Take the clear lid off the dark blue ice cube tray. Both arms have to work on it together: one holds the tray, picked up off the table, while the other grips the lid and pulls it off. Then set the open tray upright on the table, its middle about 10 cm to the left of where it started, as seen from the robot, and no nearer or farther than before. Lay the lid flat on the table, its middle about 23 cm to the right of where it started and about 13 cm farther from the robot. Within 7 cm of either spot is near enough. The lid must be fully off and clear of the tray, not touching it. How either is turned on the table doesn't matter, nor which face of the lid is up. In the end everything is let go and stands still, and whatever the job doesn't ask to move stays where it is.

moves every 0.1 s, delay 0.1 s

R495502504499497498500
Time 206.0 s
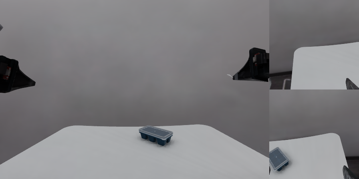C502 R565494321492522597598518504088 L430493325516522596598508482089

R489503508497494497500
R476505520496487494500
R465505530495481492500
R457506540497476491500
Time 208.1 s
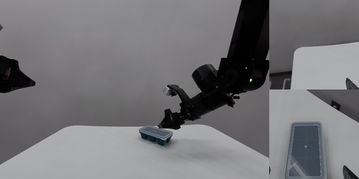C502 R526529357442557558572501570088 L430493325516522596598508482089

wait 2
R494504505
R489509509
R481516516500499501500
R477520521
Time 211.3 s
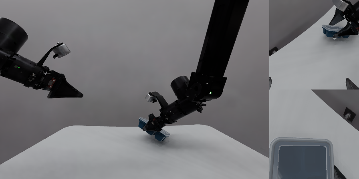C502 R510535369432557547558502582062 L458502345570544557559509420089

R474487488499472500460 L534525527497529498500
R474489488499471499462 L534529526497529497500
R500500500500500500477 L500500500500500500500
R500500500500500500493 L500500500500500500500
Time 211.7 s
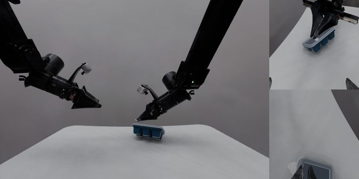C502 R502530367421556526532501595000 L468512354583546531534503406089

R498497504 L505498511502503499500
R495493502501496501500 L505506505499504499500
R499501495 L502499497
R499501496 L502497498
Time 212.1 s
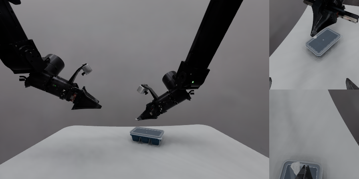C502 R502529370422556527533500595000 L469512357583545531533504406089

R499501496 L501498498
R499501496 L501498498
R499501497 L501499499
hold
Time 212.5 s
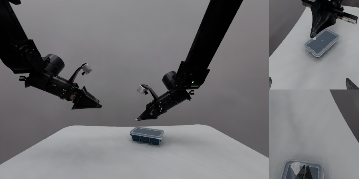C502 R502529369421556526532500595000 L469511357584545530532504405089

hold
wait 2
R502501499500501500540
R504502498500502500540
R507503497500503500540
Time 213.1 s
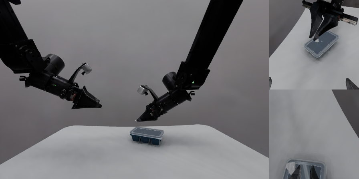C502 R502530367421556525531501595032 L469511357584544530532504405089

R509502498500505500540
R511501499501506500540
R511501500501506500527
R511501500501506500511
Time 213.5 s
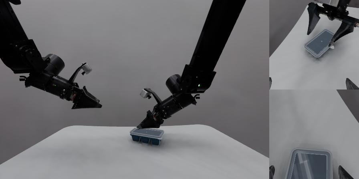C502 R505533365422557527535503594081 L469511357584544530532504405089

R511501500501506499500
R508504501501506499500
R506507502502506500500
R499512506502504500500
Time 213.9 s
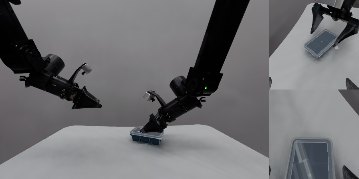C502 R508535363424557532540503592087 L469511357584544530532504405089

R492518509
R492513508
R495507506
R499501506
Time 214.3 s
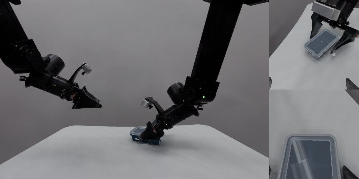C502 R505541364425557532541502591087 L469511357584544530532504405089

R500500505
R500498505
R501499504
R501499503
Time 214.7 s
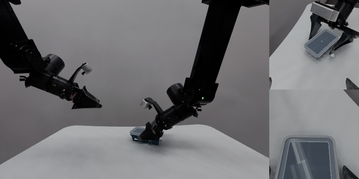C502 R505541364425557532541502591087 L469511357584544530532504405089

R501499503
R501499502
R500500501
R500500501
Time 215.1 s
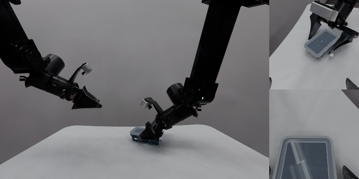C502 R505541365425557534542502591087 L469511357584544530532504405089

hold
hold
R500500500500500500460 L502502501500501500500
R500500500500500500460 L504505502500503499500
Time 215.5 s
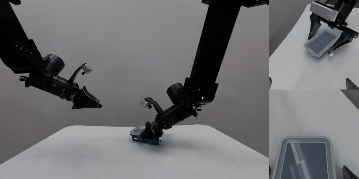C502 R505541365425557534542501591073 L469511357584544530531504405089

R500500500500500500460 L506510504499506499500
R500500500500500500460 L509512505499508498500
R500500500500500500460 L510513505499509498500
R500500500500500500460 L510513504499509498500
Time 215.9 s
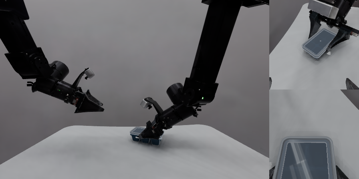C502 R505541365425557534542502591068 L472516360588543522523502403089

R500496500500499500490 L510513504499509498500
R499491500500497500490 L510513504499509497500
R496483499500493500490 L510514503499509497500
R492476499500488501490 L509513503499510497500
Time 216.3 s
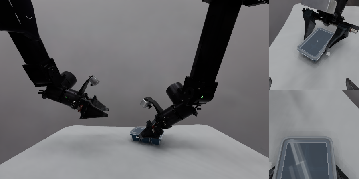C502 R505539365425558531540502592068 L476521362591540512512500401089

R486473498500483501490 L509513503499510498500
R484475495500481501490 L509513502498509498500
R483478492500481501490 L509512501498509498500
R483480491499481501490 L508510501499508497500
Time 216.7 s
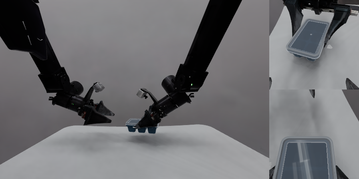C502 R501531366420558518524502597068 L479526364592538502502499400089

R487486492499485501490 L506507500499506498500
R493493491498490501490 L504504499499504499500
R497497493498494501490 L502501498
R498497496499496501490 L501500497
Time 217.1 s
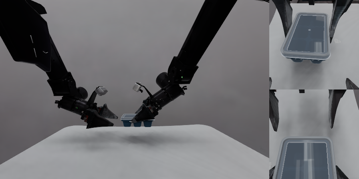C502 R497527365419558506508502600068 L481529365593537495495499400089

R498497497 L501500498
R498497497 L500500498
R498497497 L500499498
R498497498
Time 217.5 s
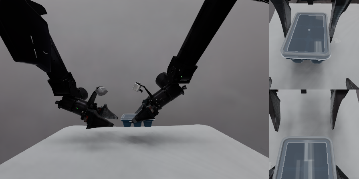C502 R497527365419558505507502600068 L481529365593537495495499400089

R498497498
R499499499
hold
hold
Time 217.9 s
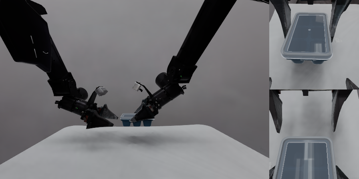C502 R496526364418557504506503600068 L481529365593536495495498400089

hold
L507502501500500499500
L513503501500501498500
L522505502500502498500
L526507503499502498500
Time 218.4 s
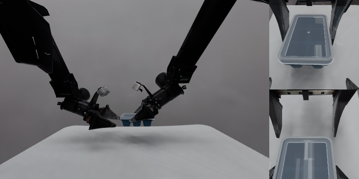C502 R496526364418557503506503600068 L484530365593535493494499400089

L521504503
L513501502
L506499503500499500490
L501501503501499500490
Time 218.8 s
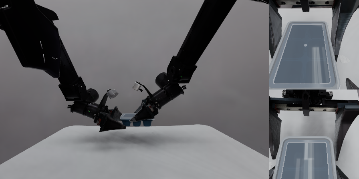C502 R496526364418557503506503600068 L492531364594533491491498400087

L500501502501499500494
L500501502
L500501502
hold
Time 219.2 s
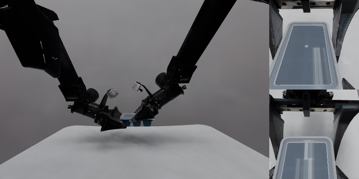C502 R496526364418557503506503600068 L492531364594533491491498400079

L500501502500499501460
L500501501500499501460
L500501501500500501460
L500500500500500500460
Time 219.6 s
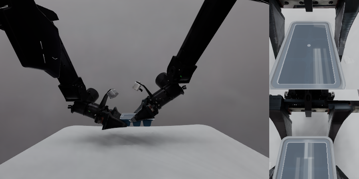C502 R496526364418557503505503600068 L492531365594533492492498400054

L499500500500500500460
L500501500500500500460
R500498500
R500495500
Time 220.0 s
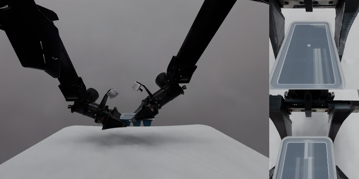C502 R496526364418557503506503600068 L492531365594533492492498400054

R500491500
R500487500
R499482500
R498478501 L499502500
R498475501 L498504501
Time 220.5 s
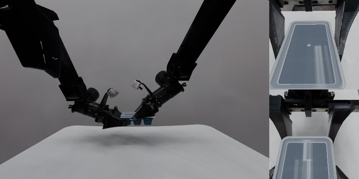C502 R497524364420559503507505600068 L493529364595531490490498400054

R497471502502499503490 L498505501500499503490
R496470502502499505490 L497506501500498503490
R496470502503498505490 L496508501499498504490
R499485499 L501494500
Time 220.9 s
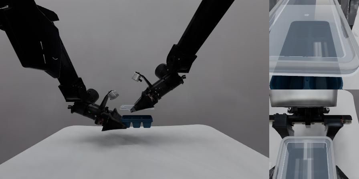C502 R496516365418557504507502600068 L491533365593536493493497400054

R500493497 L503492500501502497490
R499494498 L503493498501502497490
R499495499 L502495498500501497490
R499495499 L501496500
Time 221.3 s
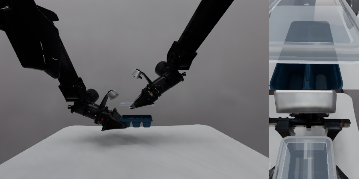C502 R496515364418557504507503600068 L492532365594534492492498400054

R499495499 L501497500
R499495499 L501498500
R499497499
R499498499
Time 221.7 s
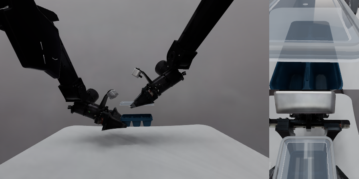C502 R496514364418557504506503600068 L492531365594534492492498400054

hold
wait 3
R508503503 L498501501
R516505506500501500490 L496503501
R535511513499503500490 L492506502501500501490
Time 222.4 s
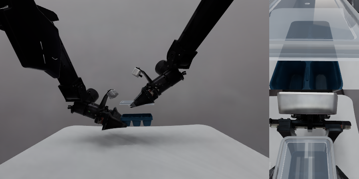C502 R497514364418557503505502600068 L492531365594533492492498400054

R551518519499505500490 L487509503501500502490
R560524521498505499490 L485513503500500503490
R560524520499504499490 L485514502499501503490
R559523519499503500490 L486515501
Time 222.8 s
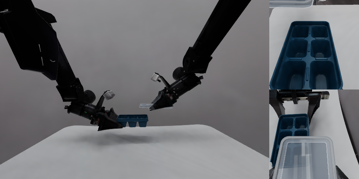C502 R517519372418557509513502599068 L487533366593535492492499400054

R558522519498502500490 L487515500500500503490
R559523518498503500490 L490515499
R560523516498503500490 L492515500
R558524516498503501490 L494517500
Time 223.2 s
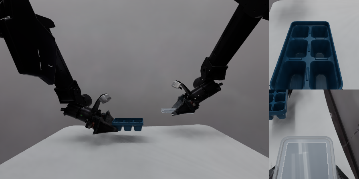C502 R543527382419557514519502598068 L483537367593536492492499400054

R555524515498503501490 L496517500
R545527511497502501490 L498517499
R537528508 L498516500
R524530504 L499514500
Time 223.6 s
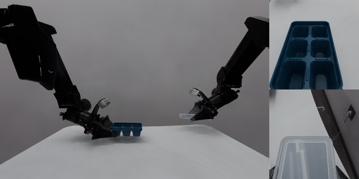C502 R561535389420557518523502597068 L483541367593536492492499400054

R517529500 L499512500
R508521498 L499510500
R502514496 L499508500
R500508497499500501521 L498507500499500502535
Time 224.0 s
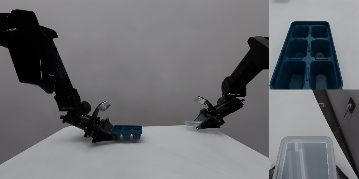C502 R567543390419557516522503598068 L483543367593536492492499400054

R500506497499500501521 L499506499499500502535
R500505497498500501517 L498506498499500502528
R500505497 L498507498499500502509
R500505496 L498507498
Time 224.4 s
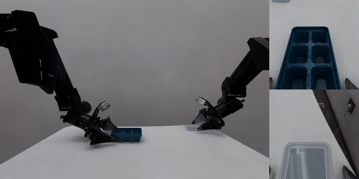C502 R567544390419556517522502598087 L483543367593536492492499400087

R500505496 L499506499
R500504497 L499504500
R500502498 L499502500
hold
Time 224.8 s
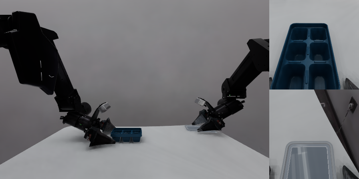C502 R567545389419556516522504598087 L482544367592538492492498400087

hold
hold
R502495499 L497495500
R505490499 L495489501
R511479498 L489478502
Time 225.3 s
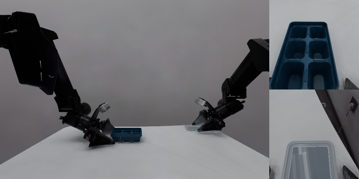C502 R567544389419556515521505598087 L482544367592538491492497400087

R516469499 L485468503
R522462498 L480464502
R523461496 L478463500
R517470495 L483471499
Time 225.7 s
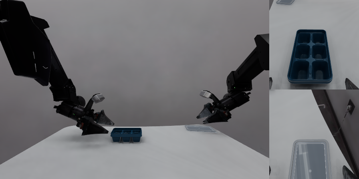C502 R574534388418556516522504597087 L475534368592539492492498400087

R511481495 L490478499
R505493496 L497487498
R499500497 L500491499
R499502499 L502492500
